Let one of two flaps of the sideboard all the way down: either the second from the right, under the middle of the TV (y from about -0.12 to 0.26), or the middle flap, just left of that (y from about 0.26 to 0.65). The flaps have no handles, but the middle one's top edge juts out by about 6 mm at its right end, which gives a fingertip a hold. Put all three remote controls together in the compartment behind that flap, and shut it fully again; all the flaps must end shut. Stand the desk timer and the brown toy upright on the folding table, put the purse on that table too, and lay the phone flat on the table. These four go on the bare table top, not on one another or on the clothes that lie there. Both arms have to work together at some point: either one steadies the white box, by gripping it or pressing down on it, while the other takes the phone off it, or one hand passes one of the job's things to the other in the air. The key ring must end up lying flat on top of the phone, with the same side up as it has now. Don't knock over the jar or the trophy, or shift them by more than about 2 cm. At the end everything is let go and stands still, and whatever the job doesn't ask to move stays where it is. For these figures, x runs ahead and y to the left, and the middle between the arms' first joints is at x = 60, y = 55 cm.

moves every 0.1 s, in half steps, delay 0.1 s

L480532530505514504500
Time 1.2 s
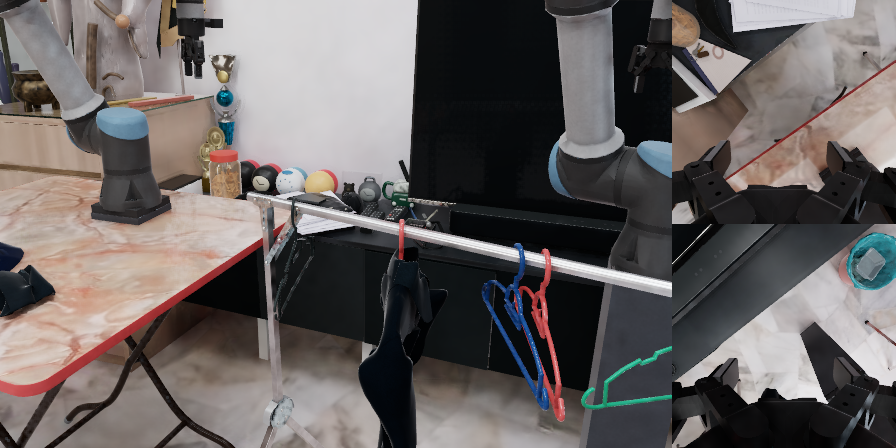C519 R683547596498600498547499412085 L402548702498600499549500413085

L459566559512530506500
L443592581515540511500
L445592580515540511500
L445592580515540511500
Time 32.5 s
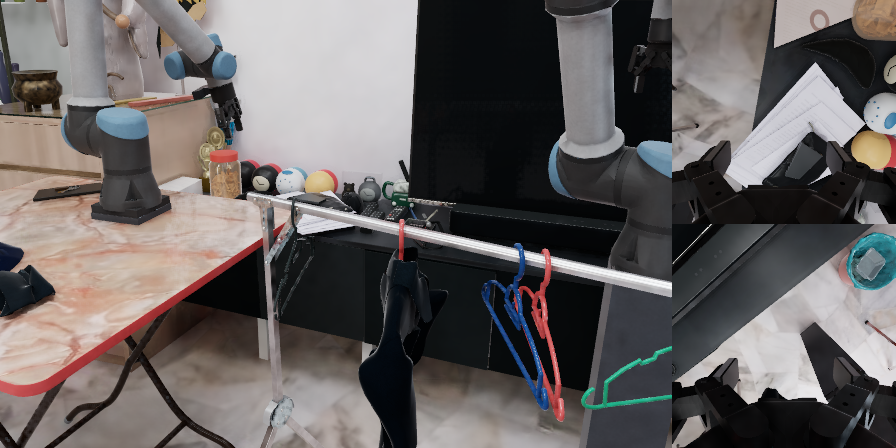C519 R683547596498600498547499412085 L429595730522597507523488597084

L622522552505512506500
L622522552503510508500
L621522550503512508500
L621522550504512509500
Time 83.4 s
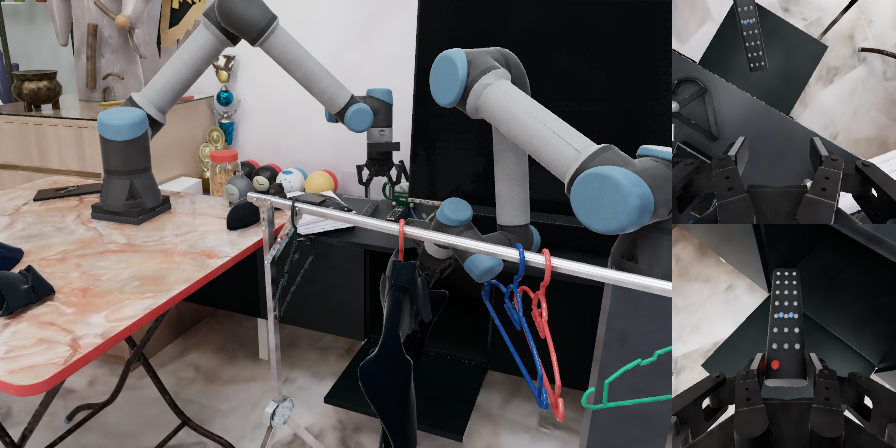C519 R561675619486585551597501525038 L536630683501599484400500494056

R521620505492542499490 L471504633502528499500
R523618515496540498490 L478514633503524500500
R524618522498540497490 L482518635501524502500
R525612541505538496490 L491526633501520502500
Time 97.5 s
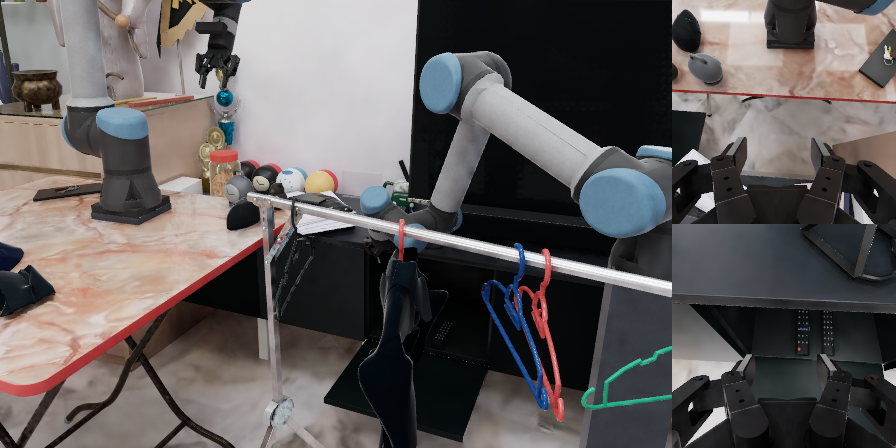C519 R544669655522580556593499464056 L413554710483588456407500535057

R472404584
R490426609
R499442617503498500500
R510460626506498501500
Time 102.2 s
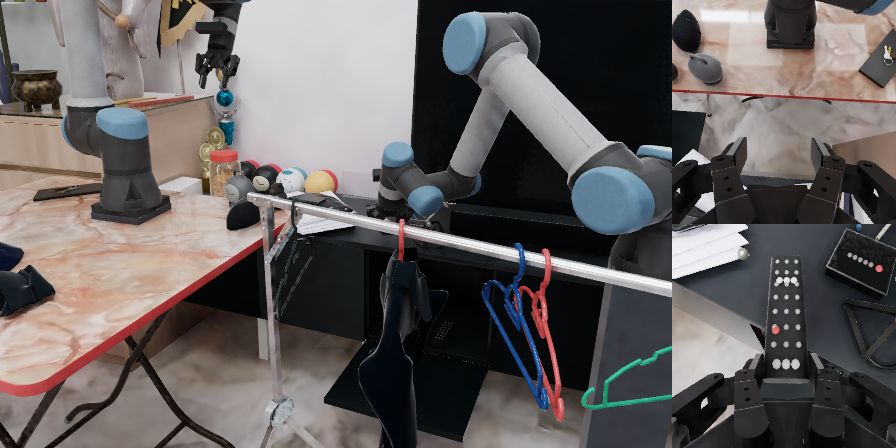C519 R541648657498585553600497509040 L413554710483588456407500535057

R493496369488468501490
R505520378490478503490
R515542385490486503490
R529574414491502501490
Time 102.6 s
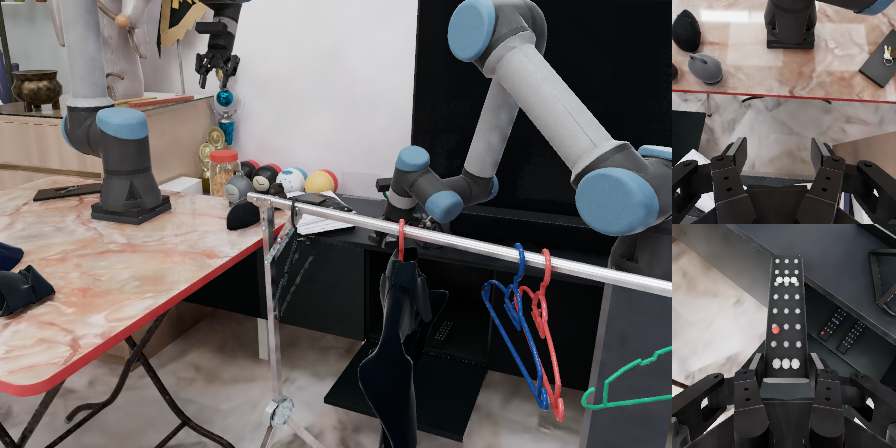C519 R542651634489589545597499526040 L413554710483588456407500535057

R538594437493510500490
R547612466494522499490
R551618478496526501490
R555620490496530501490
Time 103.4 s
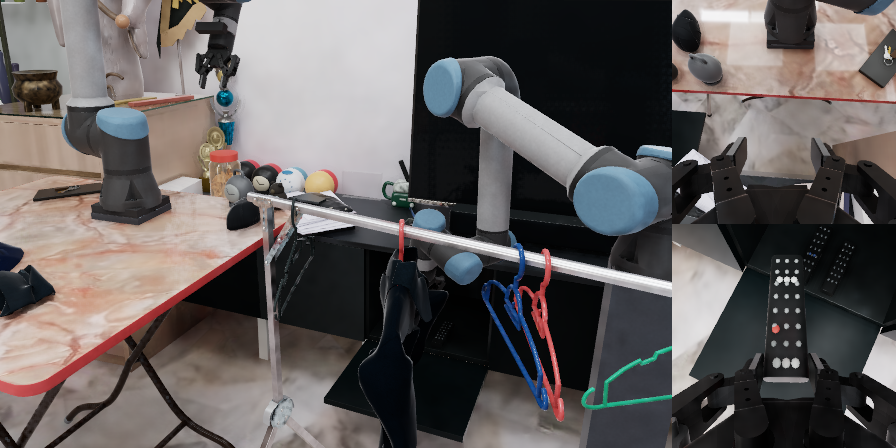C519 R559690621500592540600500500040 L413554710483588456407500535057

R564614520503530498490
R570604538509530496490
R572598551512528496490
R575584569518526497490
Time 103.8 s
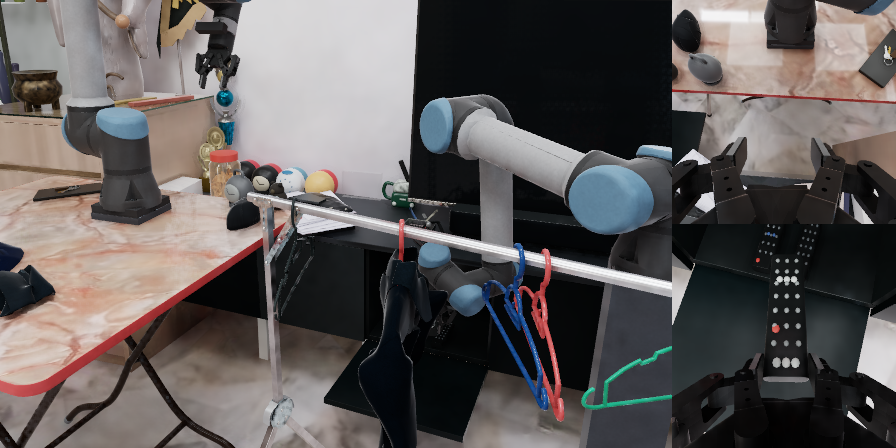C519 R571711625509591542598499481040 L413554710483588456407500535057

R575576579521524495490
R576568588522522493490
R576564591524522492490
R569558588520518493490
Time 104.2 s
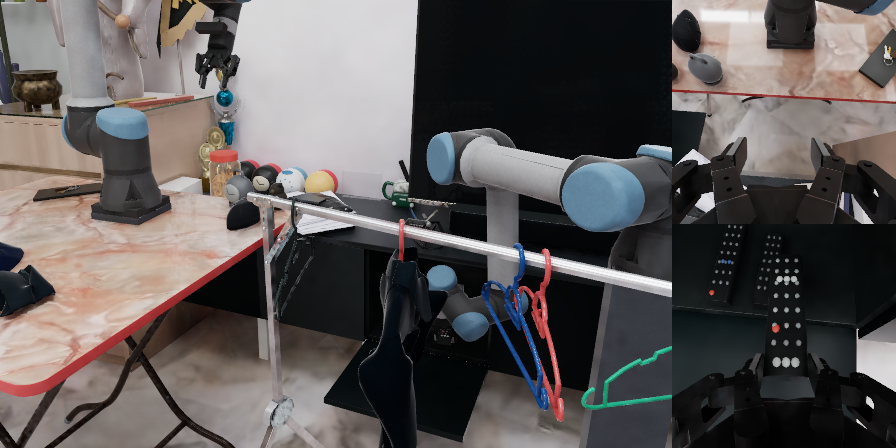C519 R584725639518584551594499467040 L413554710483588456407500535057

R563554583518516494490
R549548573512510496490
R540544565509506499490
R528538556
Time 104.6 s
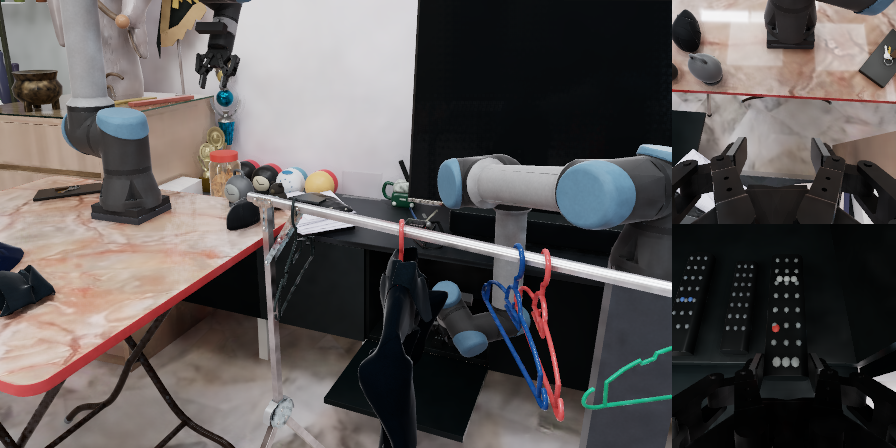C519 R595735654526578557591500459040 L413554710483588456407500535057

R525536551
R514530532
R506526515
R501514502
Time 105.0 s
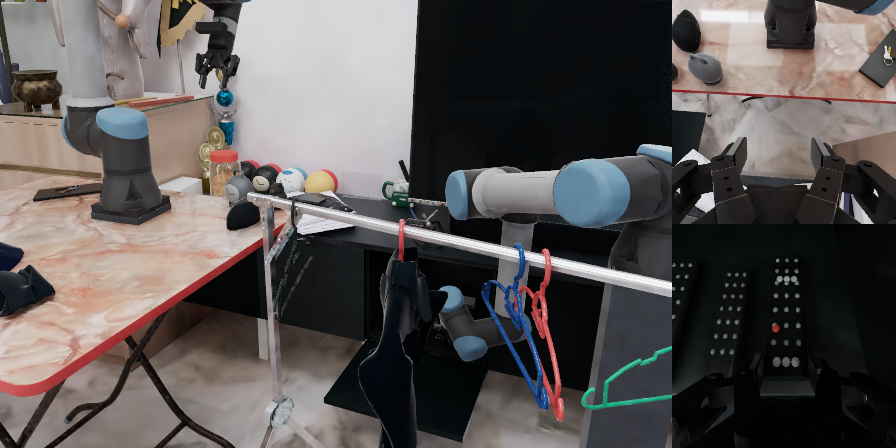C519 R599741661526578558591500459040 L413554710483588456407500535057

R500506500
hold
hold
hold
R500500503500500500515
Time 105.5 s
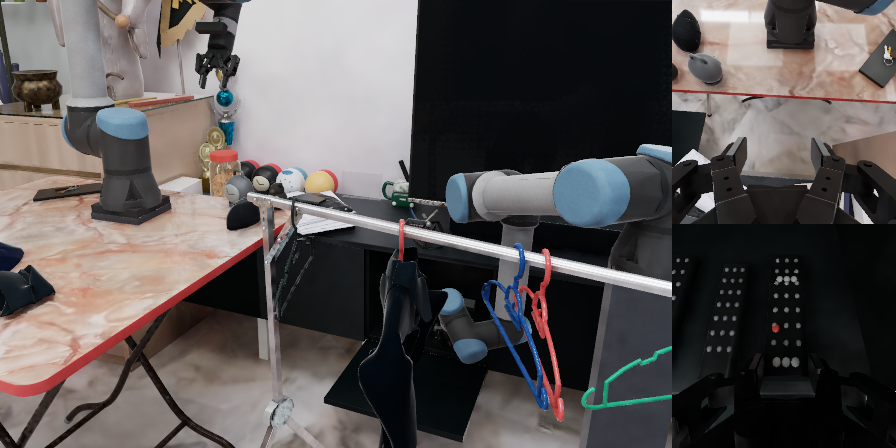C519 R599742661526578558591500459040 L413554710483588456407500535057

R500498503500500500515
R495482489500500500515
R488464477500500500512
R472454451498496504500
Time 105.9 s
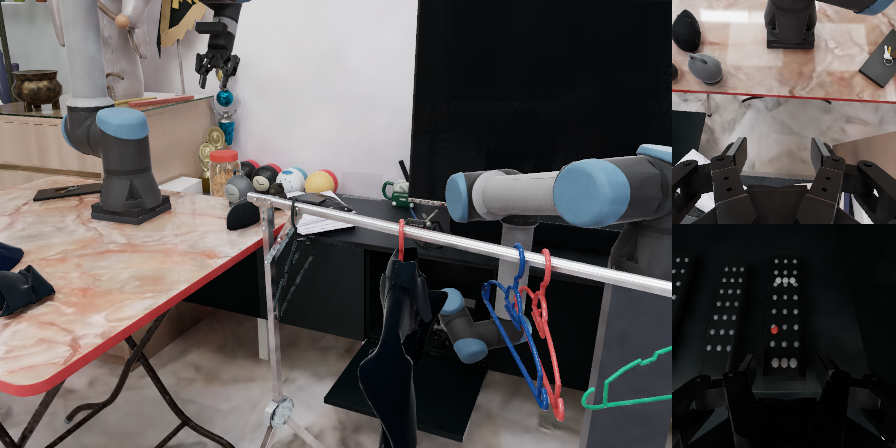C519 R599741660526578557591500459054 L413554710483588456407500535057

R459458433496492508500
R444472407492484516500
R438482394491480521500
R446486386485472531500
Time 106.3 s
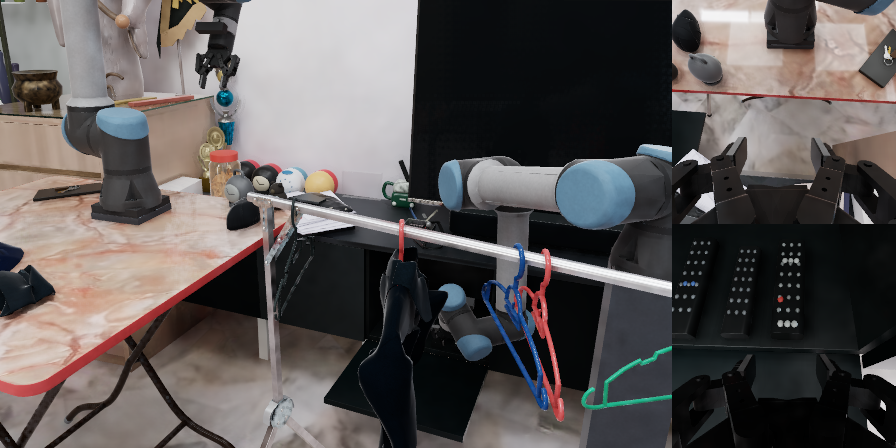C519 R592736646518581556593504464055 L413554710483588456407500535057

R458484385482468536500
R479480397479462540500
R492480407479462540500
R507482418481460541500
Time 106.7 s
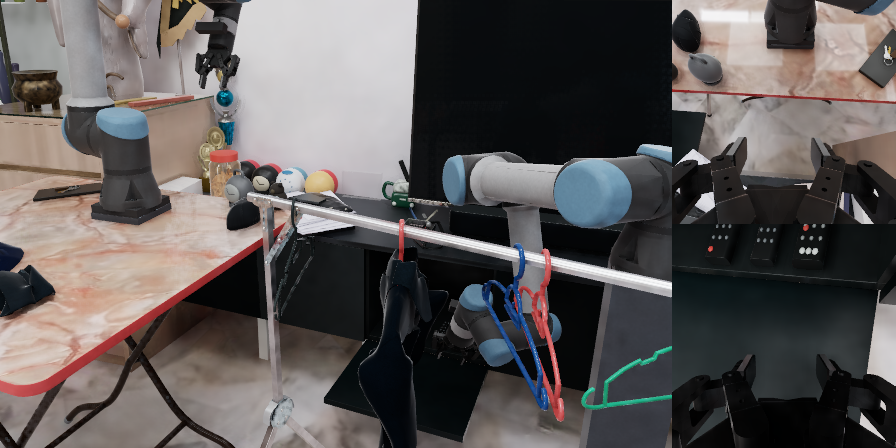C519 R585733625488588546596522482055 L413554710483588456407500535057

R514484418478460541500
R521488423478460541500
R522490422478462541500
R522500422478462541500
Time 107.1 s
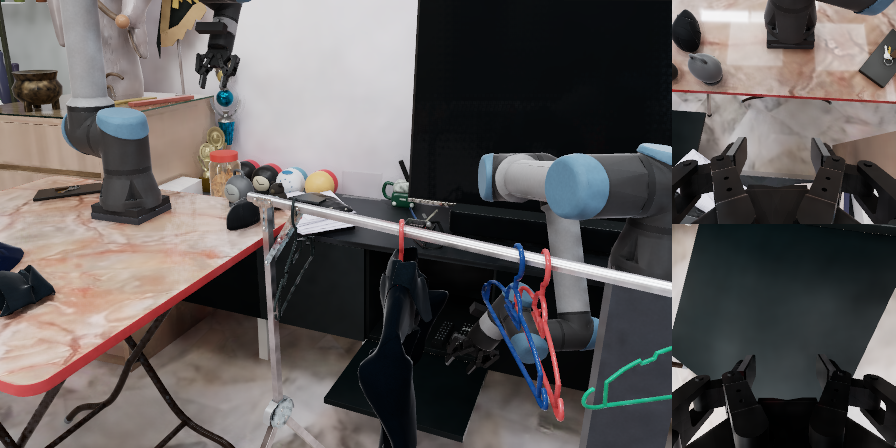C519 R588731610456586526589546501055 L413554710483588456407500535057

R521504417478462541500
R519522414478460541500
R517536411478460541500
R510562416481464539500
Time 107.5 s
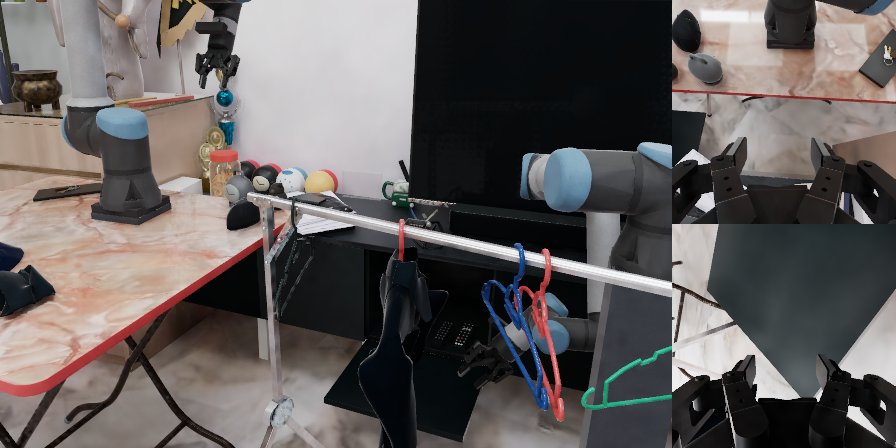C519 R592733595431573501572568513055 L413554710483588456407500535057

R507580421483470535500
R499590444489480523500
R494588465492488513500
R489582485498496504500
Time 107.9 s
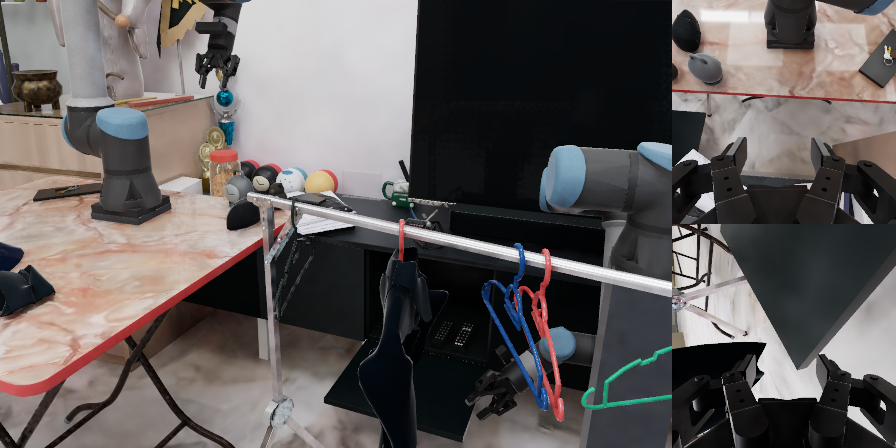C519 R593747582420557481555582517055 L413554710483588456407500535057

R487580492
R490550497
R494522499
hold
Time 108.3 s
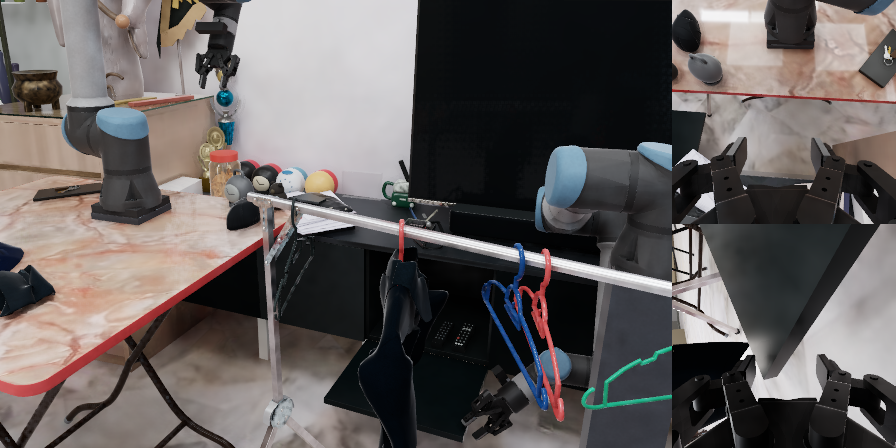C519 R591759581420556480554583517055 L413554710483588456407500535057

hold
hold
R482498496500500500525
R467498492500500500525
R453500487500500500524
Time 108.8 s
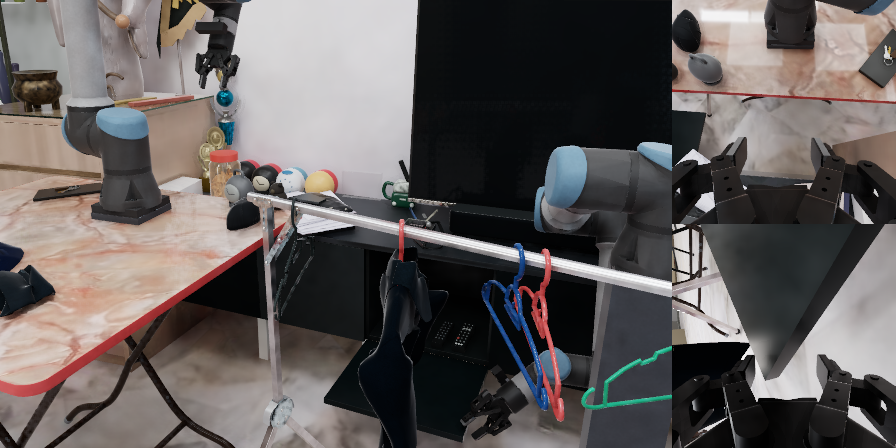C519 R589759581420556480554583517062 L413554710483588456407500535057

R453502487500500500512
R457494489498500501500
R464486492495500504500
R478472494491504504500
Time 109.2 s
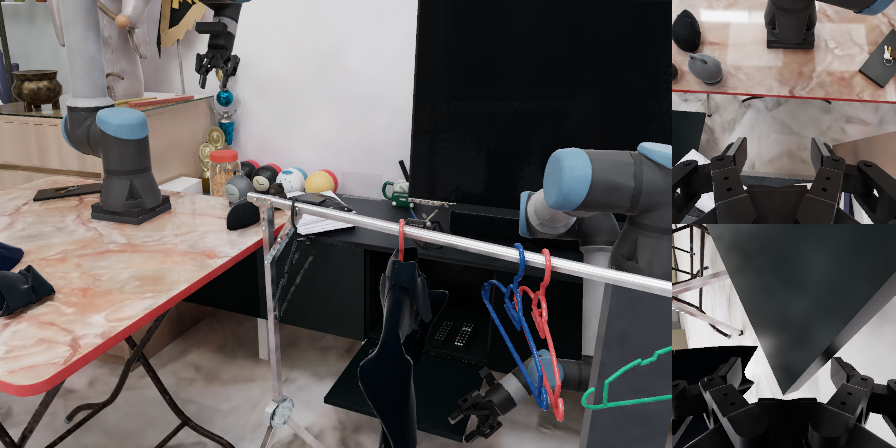C519 R581758578420556479553583516080 L413554710483588456407500535057

R487462499486506505500
R495444504483510507500
R498434507480510510500
R501420512474516512500
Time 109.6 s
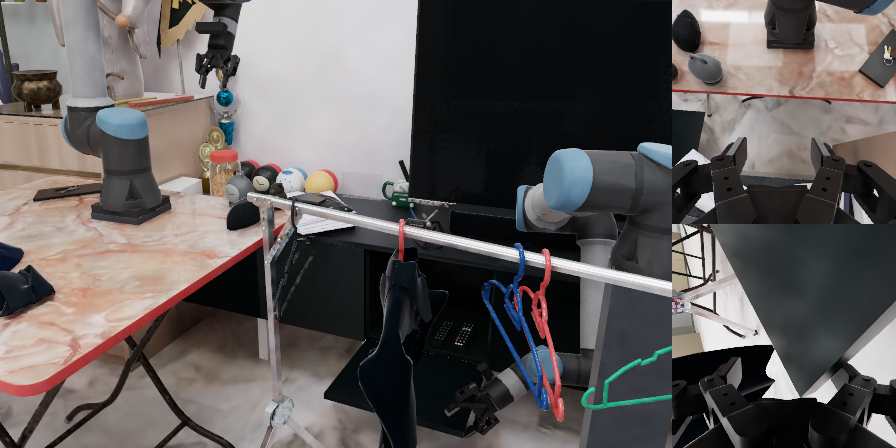C519 R579751577417551478551586507080 L413554710483588456407500535057

R501412514470518510500
R503404520467524509500
R503402525464526509500
R508404534463530507500
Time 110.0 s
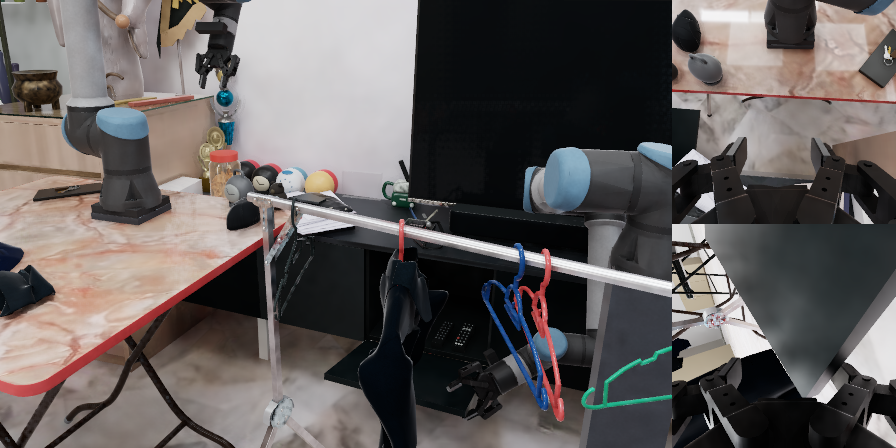C519 R579736580412542479545588484080 L413554710483588456407500535057

R510404537462530506500
R512408543461534501500
R514410547460534499500
R516414553458536496500
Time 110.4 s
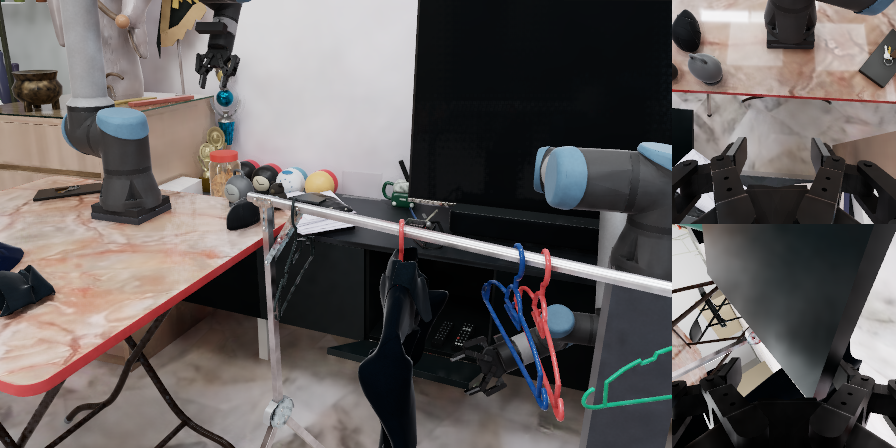C519 R581720586407536488537581455080 L413554710483588456407500535057

R518416556459536495500
R521426556459540491500
R522432558460540489500
R524444554462542486500
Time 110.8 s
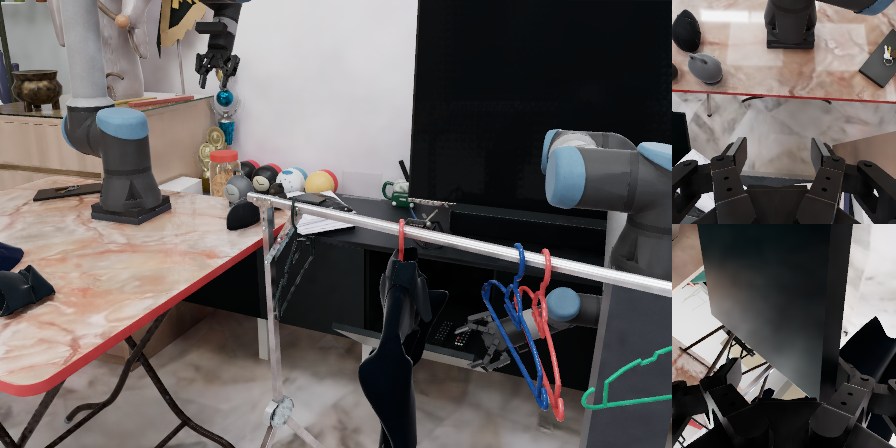C519 R584706595408538500527564428080 L413554710483588456407500535057

R525450551467544482500
R526458546469546478500
R526462543472546478500
R526466538475546476500
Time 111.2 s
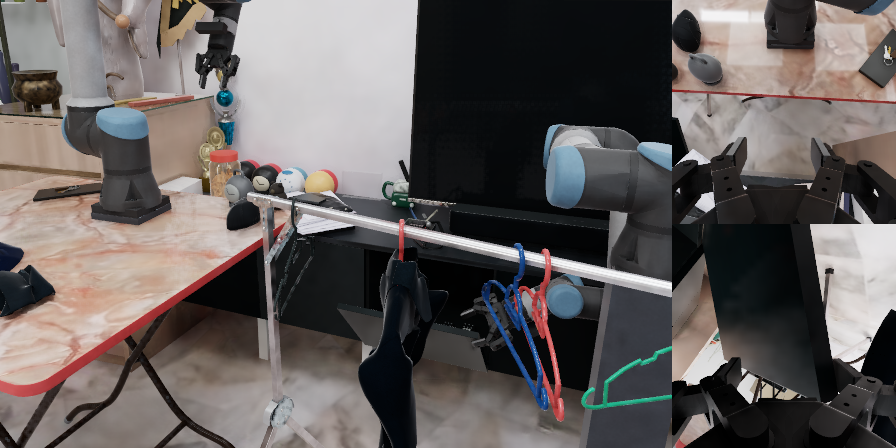C519 R589698604415551515511545411080 L413554710483588456407500535057

R527466537478546474500
R529464536482546471500
R529462536484546472500
R529460536490546470500
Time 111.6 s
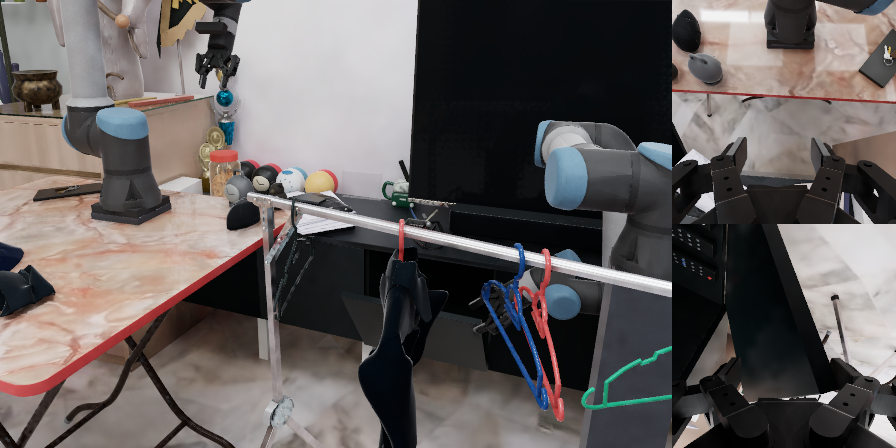C519 R594693610432567529490531406080 L413554710483588456407500535057

R528460539496546468500
R527460540504546465500
R524460540508544464500
R522460536512542462500
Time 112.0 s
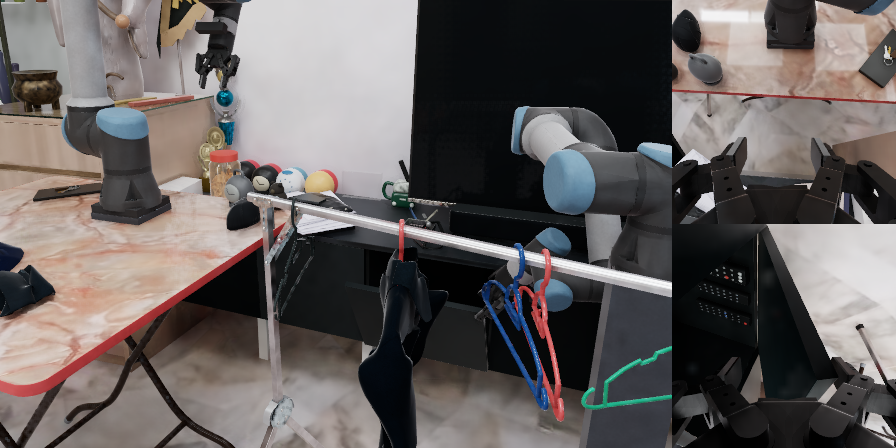C519 R599687616459580544470533411080 L413554710483588456407500535057

R520458537513538461500
R516458535517534458500
R514456537519532454500
R513456538520528453500
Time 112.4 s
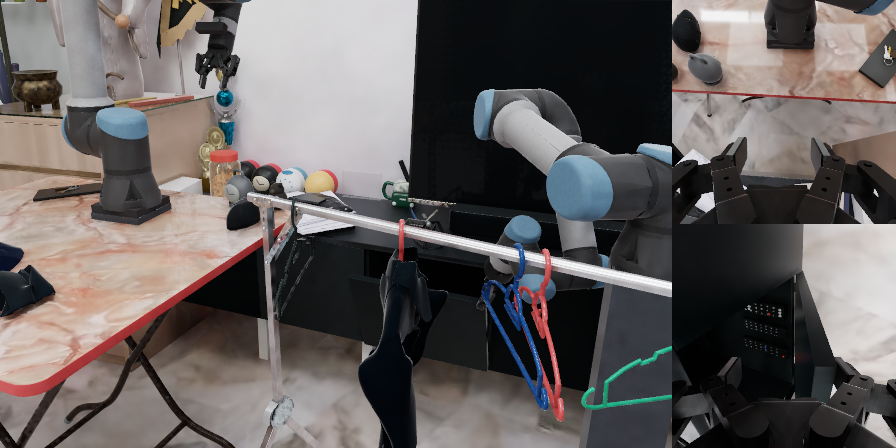C519 R603681621492583556461549422080 L413554710483588456407500535057

R512454541521526450500
R517456554515516459500
R520458565509512469500
R526464573501504484500
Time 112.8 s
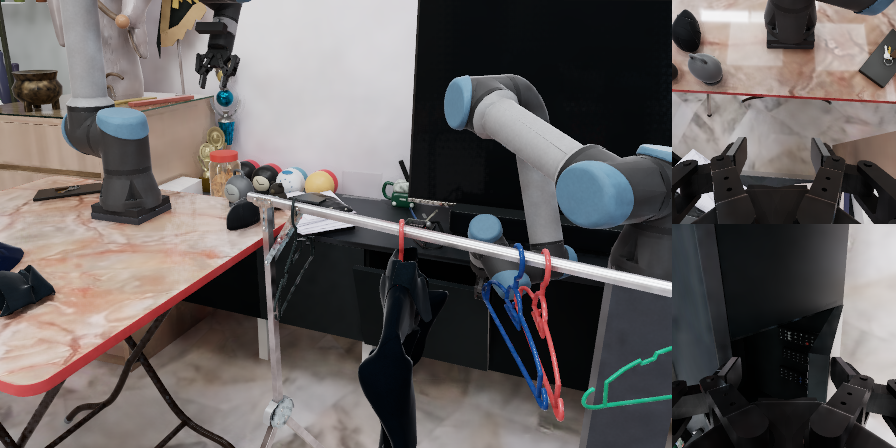C519 R606675628524575562467566433080 L413554710483588456407500535057

R523470570498504494500
R523478562
R520482555497502502500
R517486544
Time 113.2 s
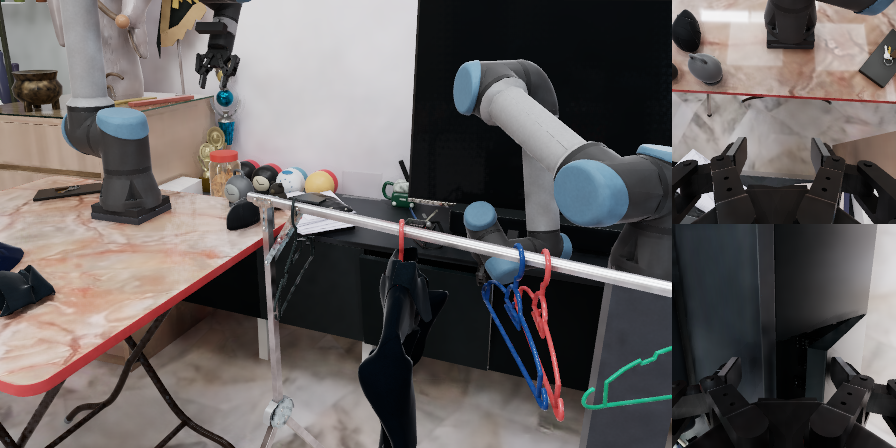C519 R610671639528574560469567432080 L413554710483588456407500535057

R516486538497500502500
R512490531
R510490527497500502500
R509492523
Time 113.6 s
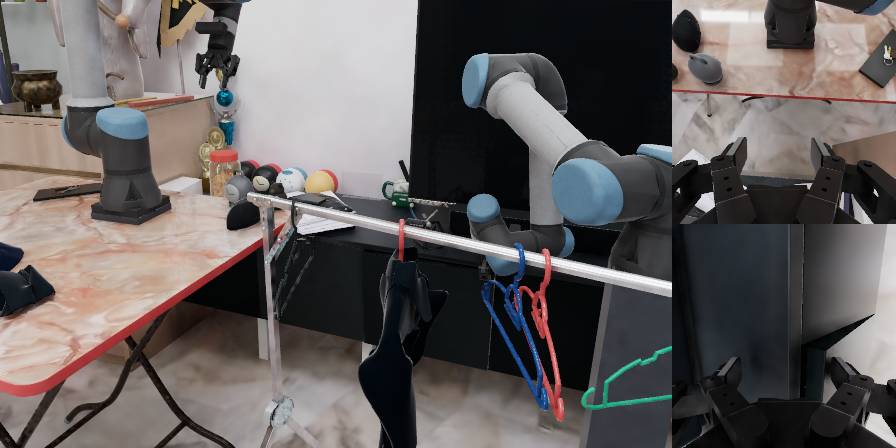C519 R613670644527576559469565430080 L413554710483588456407500535057

R508492521
R506492515
R503492510
R500492507
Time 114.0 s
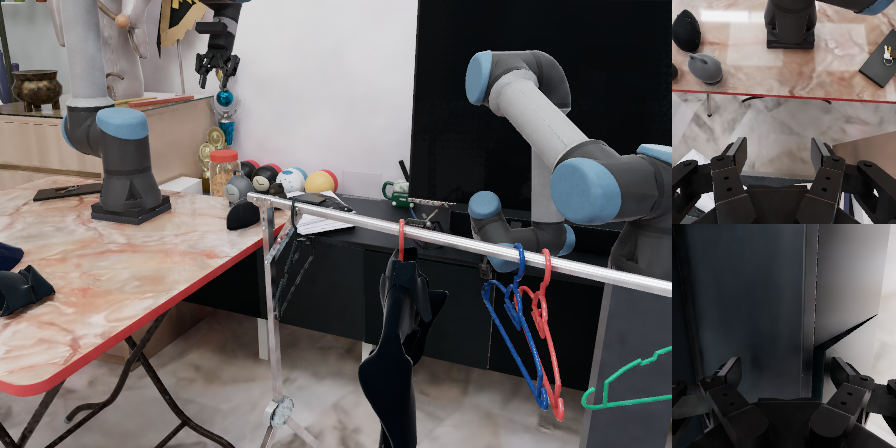C519 R614670646527577558468564430080 L413554710483588456407500535057

R502494506
R502494506
R502494506
R501496504
R500496503
R500496503
R492490486
R485484469
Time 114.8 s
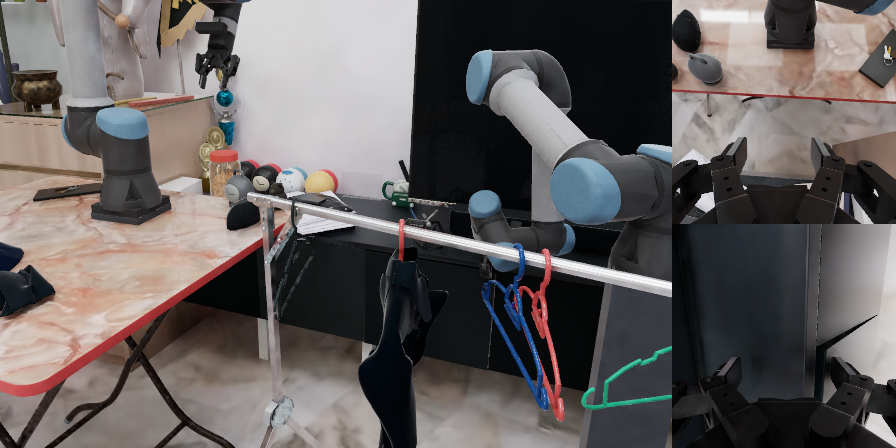C519 R614669647527577558468564430080 L413554710483588456407500535057

R476454450
R473428443
R471406440
R471404440
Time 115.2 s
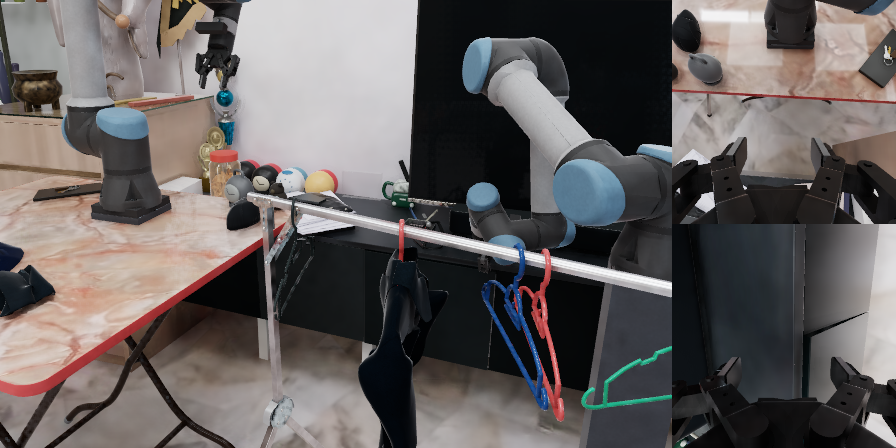C519 R610660638527577558468564430080 L413554710483588456407500535057

R472402441
R472402438
R482438459
R493474480
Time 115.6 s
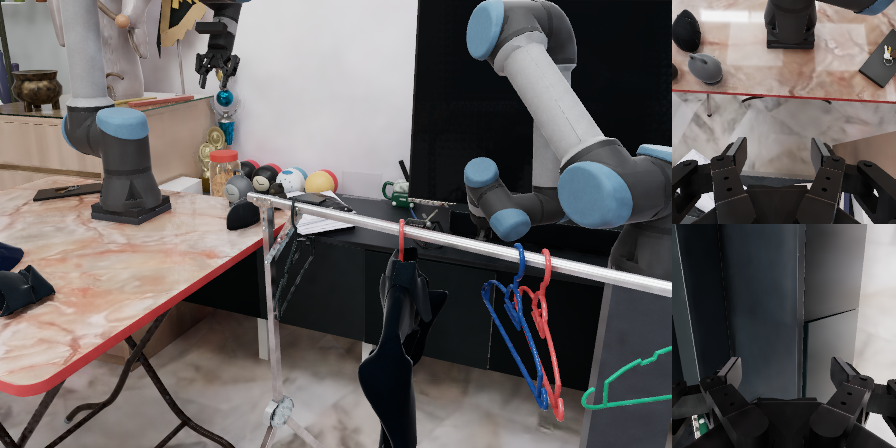C519 R605643628527577558468564430080 L413554710483588456407500535057

hold
R500502497
R499504496
R500504497
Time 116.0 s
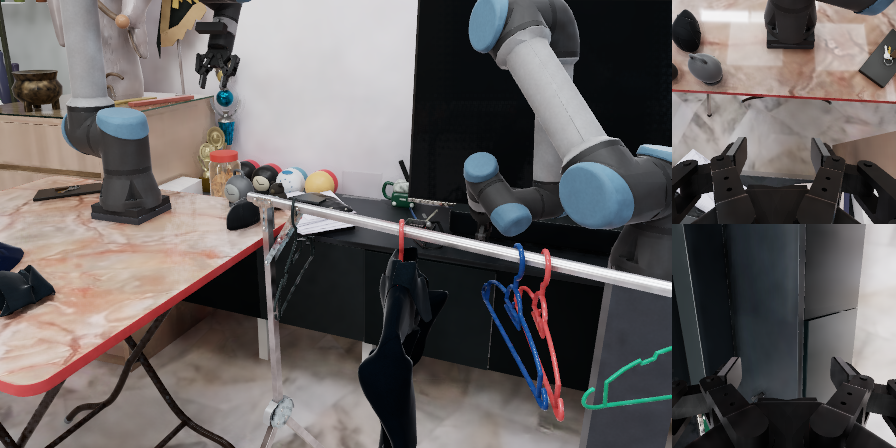C519 R605641627527577558468564430080 L413554710483588456407500535057

hold
hold
hold
hold
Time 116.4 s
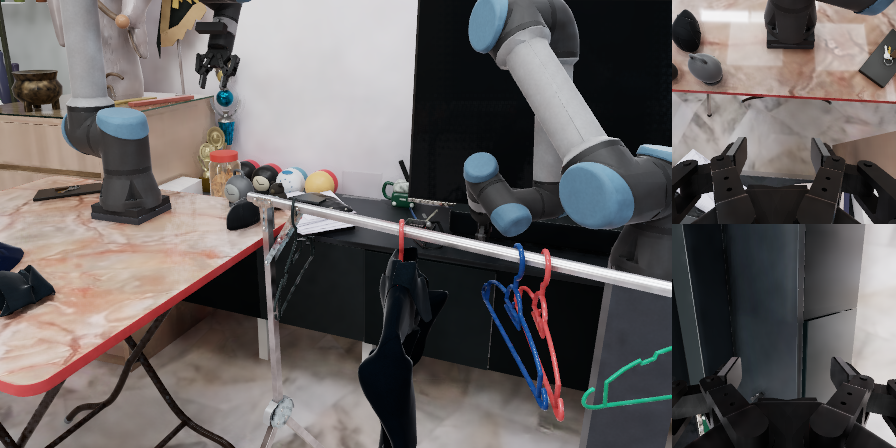C519 R605641627527577558468564430080 L413554710483588456407500535057

hold
hold
hold
hold
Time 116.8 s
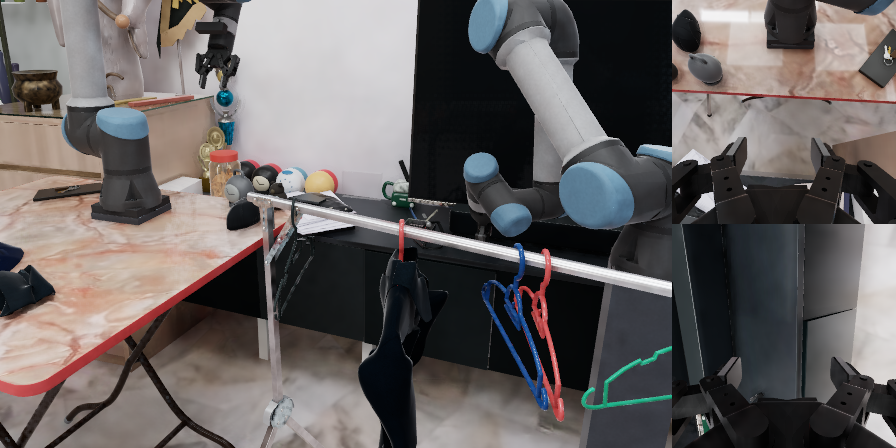C519 R605641627527577558468564430080 L413554710483588456407500535057

done
